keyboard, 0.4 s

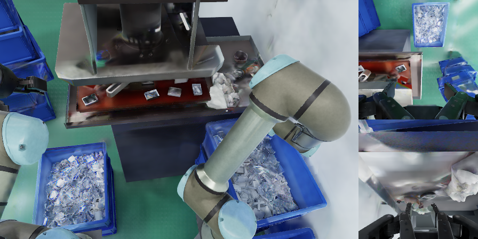R 463 895 809, -12 60 79, -99 0 -15, 37. L -369 555 429, -5 88 47, -99 2 -14, 88. Camera 995, 7 83 55, 100 -8 0

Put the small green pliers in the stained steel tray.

R> d19 f12 i2 q1 x37
